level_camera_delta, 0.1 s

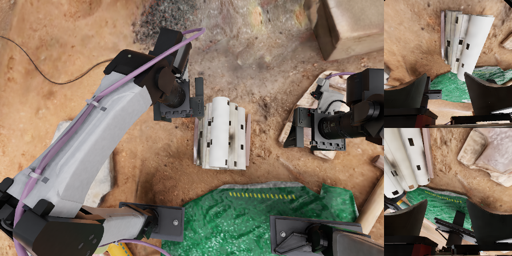R 211 571 83, -35 93 11, 93 35 -7, 86. L -116 488 160, 3 99 16, 100 -3 0, 85. Camera 742, -18 95 24, 98 19 0

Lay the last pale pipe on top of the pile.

R500500500500500500501 L443543502496507505502
